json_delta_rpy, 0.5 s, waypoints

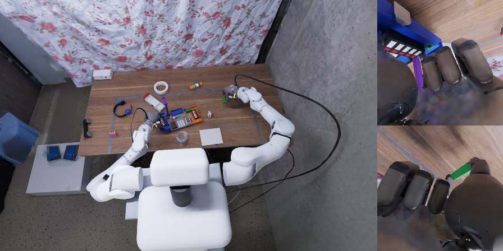R 651 -323 94, 1 0 -100, -100 0 -1, 45, tips -48 -129 238, -49 -185 243, -20 -140 138, -1 -142 133, 16 -149 128. L 493 143 81, 5 -13 -99, 94 33 1, 64, tips -93 126 214, -95 206 218, -43 152 124, -25 150 119, -8 162 112. Camera -192 -21 1305, 47 -1 -88, -6 -100 -1

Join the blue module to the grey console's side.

{"right": {"position": {"x": 0.0, "y": 0.2, "z": -0.1}, "grip": 0.00, "thumb": {"thumb_x": 0.1, "thumb_y": 0.0, "thumb_z": 0.0}, "index": {"index_x": -0.1, "index_y": -0.2, "index_z": 0.0}}, "left": {"position": {"x": -0.6, "y": -0.4, "z": -4.1}, "rotation": {"roll": -0.2, "pitch": 0.4, "yaw": -0.1}, "grip": 0.21}}
